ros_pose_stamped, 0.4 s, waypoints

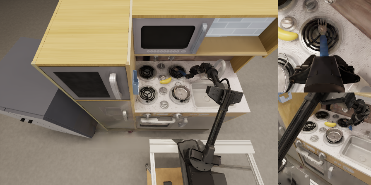R 474 -75 52, 37 32 -87, 68 -73 2, 39. Camera 6 250 767, 44 -1 -90, -3 -100 0
pose: {position: {x: 0.4744, y: -0.0750, z: 0.0518}, orientation: {x: -0.901, y: -0.355, z: -0.236, w: 0.085}}
gripper: {position: 0.0389}

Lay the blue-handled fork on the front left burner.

pose: {position: {x: 0.4819, y: -0.0644, z: 0.0233}, orientation: {x: -0.901, y: -0.355, z: -0.234, w: 0.088}}
gripper: {position: 0.0000}
